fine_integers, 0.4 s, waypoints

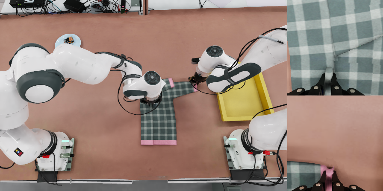R 368 -316 17, 1 -1 -100, 10 -100 1, 11. L 237 -22 20, 1 0 -100, 7 -100 0, 12. Camera -97 5 1028, 36 1 -93, -1 -100 -2
36784,-31607,1667,31246,1536,222,1144,23679,-2158,2050,31377,1092,130,1202

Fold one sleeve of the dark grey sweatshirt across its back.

36380,-31357,1053,31334,1539,-46,0,23558,-1747,4635,31297,1092,-17,31
